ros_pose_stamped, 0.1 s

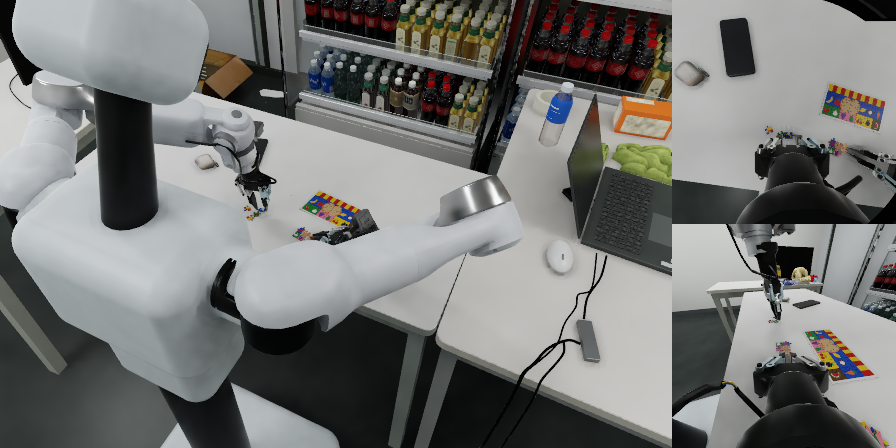R 471 5 9, 21 84 -49, 97 -24 0, 10. L 485 174 30, 13 -4 -99, 19 -98 6, 28. Camera -308 -466 978, 62 32 -71, 46 -89 0
right_pose: {position: {x: 0.4712, y: 0.0052, z: 0.0087}, orientation: {x: -0.681, y: -0.532, z: -0.397, w: 0.308}}
right_gripper: {position: 0.0103}
left_pose: {position: {x: 0.4849, y: 0.1743, z: 0.0304}, orientation: {x: 0.993, y: 0.097, z: 0.062, w: 0.026}}
left_gripper: {position: 0.0283}

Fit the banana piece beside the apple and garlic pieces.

right_gripper: {position: 0.0097}
left_pose: {position: {x: 0.4880, y: 0.1723, z: 0.0331}, orientation: {x: 0.991, y: -0.119, z: 0.066, w: 0.012}}
left_gripper: {position: 0.0265}
